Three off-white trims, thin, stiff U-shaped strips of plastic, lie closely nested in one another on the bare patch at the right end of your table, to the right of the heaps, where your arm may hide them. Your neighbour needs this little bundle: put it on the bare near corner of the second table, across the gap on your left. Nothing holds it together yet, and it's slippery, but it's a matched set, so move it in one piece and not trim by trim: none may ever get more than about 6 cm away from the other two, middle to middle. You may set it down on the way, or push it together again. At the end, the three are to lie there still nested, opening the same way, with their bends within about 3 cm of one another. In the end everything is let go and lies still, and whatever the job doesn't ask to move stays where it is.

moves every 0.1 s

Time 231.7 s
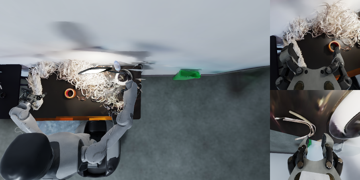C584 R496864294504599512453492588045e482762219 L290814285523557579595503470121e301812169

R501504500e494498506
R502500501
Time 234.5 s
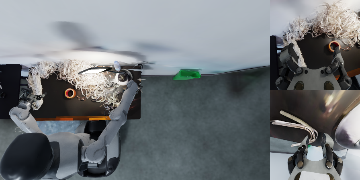C584 R499874295505599511450493587045e469773224 L290814285523557579595503470121e301812169

R499500499
hold
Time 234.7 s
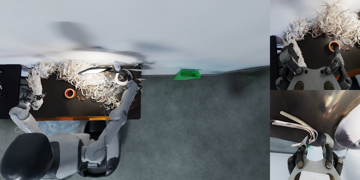C584 R499874295505599511450493586045e469773224 L290814285523557579595503470121e301812169

hold
hold
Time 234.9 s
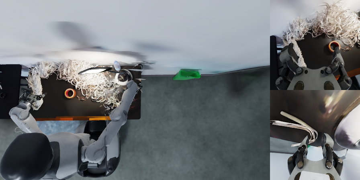C584 R499874295505599510450493586045e469773224 L290814285523557579595503470121e301812169

hold
R501500500500500500492
R501500500500500500492
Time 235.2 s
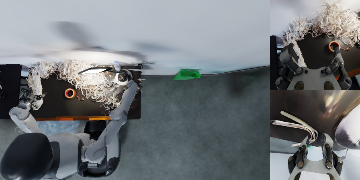C584 R499874295505599510450493586042e469773224 L290814285523557579595503470121e301812169

R500500500500500500484
R499501500500500500484
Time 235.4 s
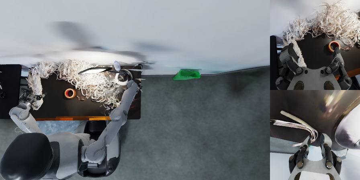C584 R499874295505599511450493587033e469773224 L290814285523557579595503470121e301812169

R499500500500500500484
R500500500500500500484
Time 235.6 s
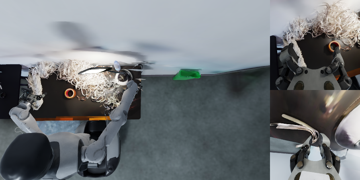C584 R499874295505599510450494586021e469773224 L290814285523557579595503470121e301812169

R500500500500500500487
R500500500500500500488
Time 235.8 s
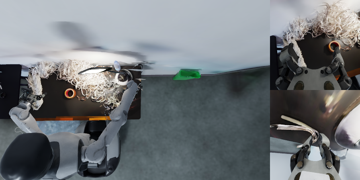C584 R499874295505599510450493587019e469773224 L290814285523557579595503470121e301812169

R500500500500500500492
R500500500500500500492
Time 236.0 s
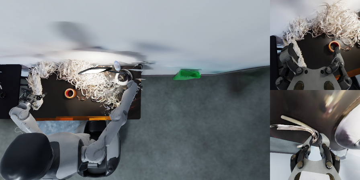C584 R499874295505599510450493587019e469773224 L290814285523557579595503470121e301812169

R500496500500500500492
R500491500
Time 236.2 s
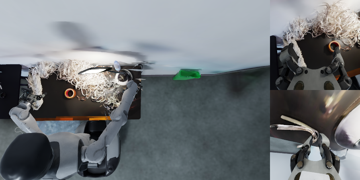C584 R499874294505599510450494586019e471771223 L290814285523557579595503470121e301812169

R501483501
R502477501
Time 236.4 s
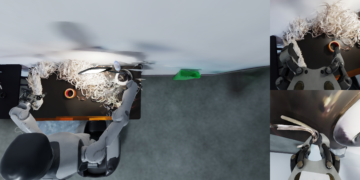C584 R498872294505599510450494587019e473769223 L290814285523557579595503470121e301812169

R502484501
R501493501
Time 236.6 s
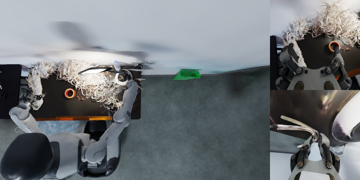C584 R499868295505599510450493587019e477765222 L290814285523557579595503470121e301812169

hold
hold
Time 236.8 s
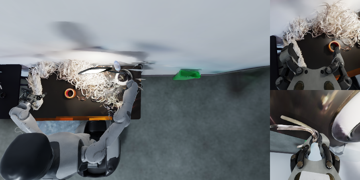C584 R499868295505599510450493587019e477765221 L290814285523557579595503470121e301812169

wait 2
R498487499502501499490
R494475498505502498490
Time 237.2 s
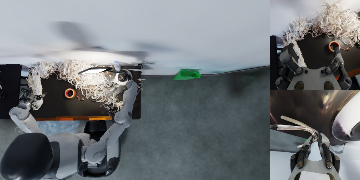C584 R499865294508599512451493587019e481762219 L290814285523557579595503470121e301812169

R482460496509503498490
R474452492510504497490
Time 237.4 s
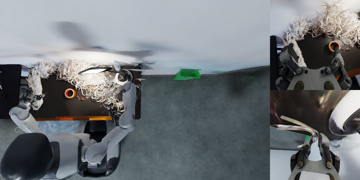C584 R495857293512598518454490588018e488757213 L290814285523557579595503470121e301812169

R465464490508503500490
R463480490505503503490
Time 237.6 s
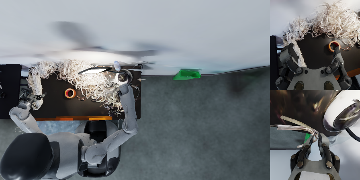C584 R488850291512597522456485589018e493754207 L290814285523557579595503470121e301812169

R464490487503503503490
R477495491502502502490e504493495
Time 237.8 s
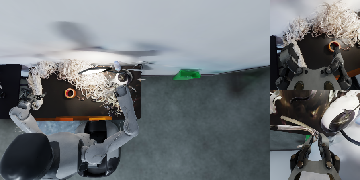C584 R483849290512596524458483589018e495755205 L290814285523557579595503470121e301812169

R476498491502501502490e502492498
R473496491502502501490
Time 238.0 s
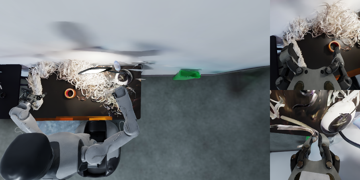C584 R478848288511596525460481590018e495753205 L290814285523557579595503470121e301812169

R462497488502502503490
R474499491502501502490
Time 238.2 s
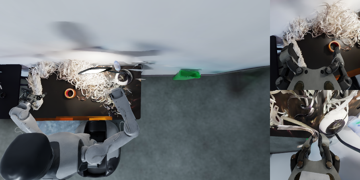C584 R472848286510596526462479590018e495753204 L290814285523557579595503470121e301812169

R475500490502501502490
R471498489502503502490e498495503
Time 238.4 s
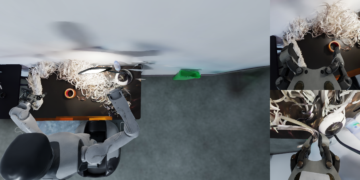C584 R466848284510596528464477590018e496753204 L290814285523557579595503470121e301812169

R463498487502503502490e497495506
R475497493
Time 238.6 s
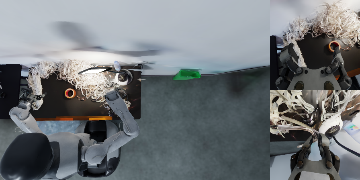C584 R460847282509595529466476591018e495752205 L290814285523557579595503470121e301812169

R473498492502500502490
R469499490502502502490
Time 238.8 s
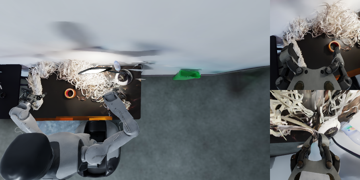C584 R456847280509595531468474591018e495753205 L290814285523557579595503470121e301812169

R461500486502502502490
R472499492
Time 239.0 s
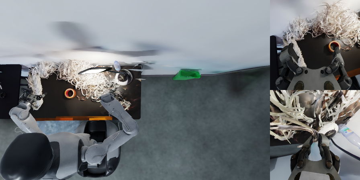C584 R450846279509594532470472591018e494753207 L290814285523557579595503470121e301812169

R472500491501501502490
R469500490502503502490
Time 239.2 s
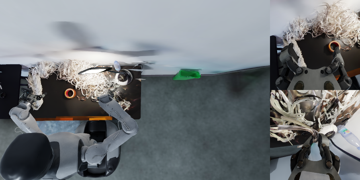C584 R444846277509594533472470591018e492754208 L290814285523557579595503470121e301812169

R460501486502502503490
R473501490
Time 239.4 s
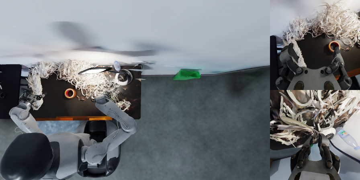C584 R438846275508594534474469591018e491755210 L290814285523557579595503470121e301812169

R473501490499501501490
R469501489498503501490
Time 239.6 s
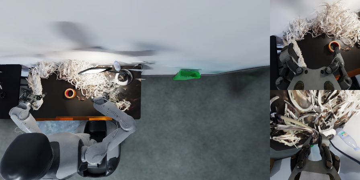C584 R435846273509594534476469592018e490756212 L290814285523557579595503470121e301812169

R459502487497501502490
R472502491
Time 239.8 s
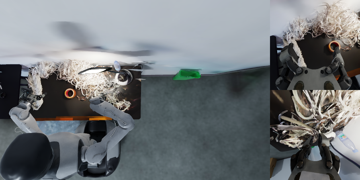C584 R426847271508595532478471593018e486757216 L290814285523557579595503470121e301812169

R473502491498501502490
R469503489496503502490
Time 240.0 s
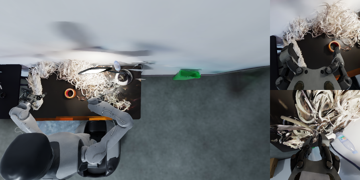C584 R422847269508595530480472594018e483758219 L290814285523557579595503470121e301812169

R462503488496503502490
R474502493
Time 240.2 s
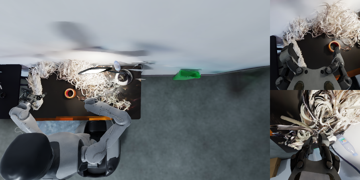C584 R416848267507596528482474595018e480759221 L290814285523557579595503470121e301812169

R473503492497501501490
R469504489496503501490
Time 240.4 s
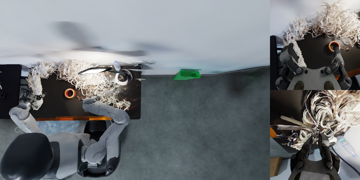C584 R410848265507597525484476596018e475761224 L290814285523557579595503470121e301812169

R462504488496503502490
R474503492497501501490
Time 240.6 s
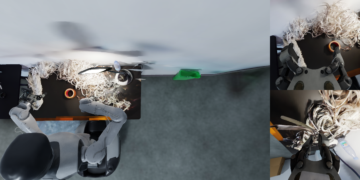C584 R404849263507597522486479597018e471762227 L290814285523557579595503470121e301812169

R474503492498501501490
R469505490497503502490e474499513
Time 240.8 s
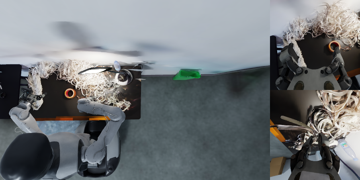C584 R399850261506598520488480597018e467763229 L290814285523557579595503470121e301812169

R462506486496503502490e468499515
R475502494
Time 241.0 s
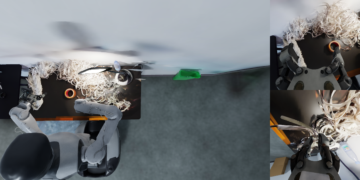C584 R392851259506598518490483598018e461763231 L290814285523557579595503470121e301812169

R476506493497501501490
R472512490496503501490
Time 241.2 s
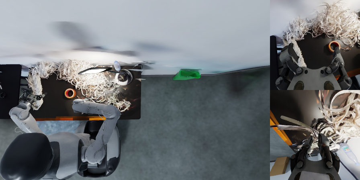C584 R388852257505599516492485598018e457764233 L290814285523557579595503470121e301812169

R465514488496504501490e464504509
R475509491497502500490e472497508
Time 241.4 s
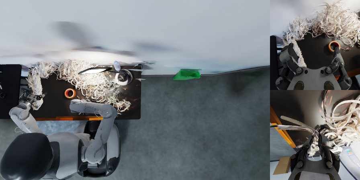C584 R382855255505599513495488599018e451765234 L290814285523557579595503470121e301812169

R479513495498501499490
R478521494497502498490
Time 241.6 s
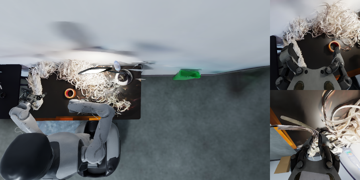C584 R380856255506599512495488599018e448765235 L290814285523557579595503470121e301812169

R475525489496502498490
R481518491497501499490
